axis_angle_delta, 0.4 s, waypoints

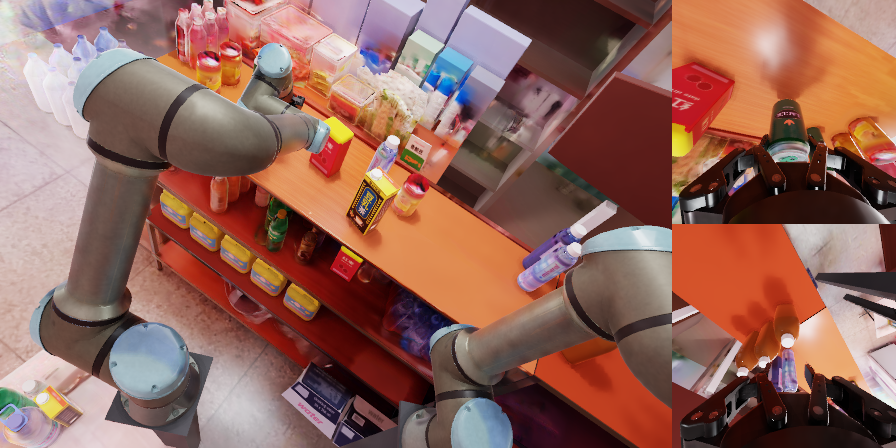R 319 -744 1073, 44 23 -87, -46 89 0, 56. L 797 260 943, 57 -4 -82, 6 100 -1, 65. Camera -169 152 1730, 59 -12 -79, 15 -95 26

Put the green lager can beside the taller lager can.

right rotation: 0.85 0.07 0.52 0.1; gripper: 5.6
left position: 9.2 3.7 -1.0; rotation: 0.00 -0.09 1.00 3.2; gripper: 2.5
